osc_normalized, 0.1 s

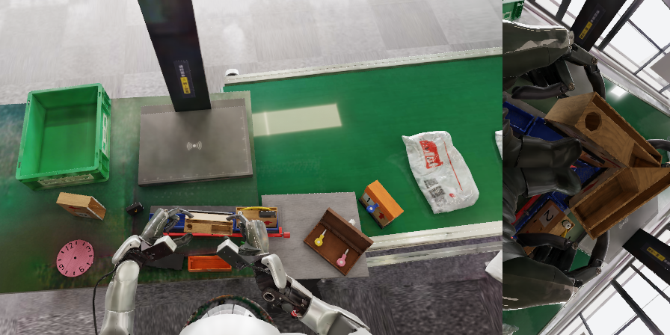R 374 32 257, 38 80 -47, 88 -15 46, 40, tips 23 110 120, 23 158 124, 2 108 56, -15 114 66, -36 110 60. L 384 148 276, 7 -91 -41, -87 14 -47, 39, tips 21 -108 126, 23 -158 127, 2 -109 60, -15 -115 69, -37 -114 64. Camera 73 -34 1300, 43 -1 -90, -3 -100 -1

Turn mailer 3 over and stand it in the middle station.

[0.000, 0.003, -0.003, 0.000, 0.000, 0.000, -0.46, 0.000, 0.000, 0.000, -0.001, 0.015, -0.002, 0.000, 0.000, 0.000, 0.000, 0.000, 0.000, 0.000, 0.000, 0.000, 0.000, 0.000, 0.000, 0.000, 0.000, 0.000, 1.00, 0.000, 0.000, 0.000, 0.000, 0.000, 0.000, 0.000, 0.000, 0.000, 0.000, 0.000, 0.000, 0.000, 0.000, 0.000]
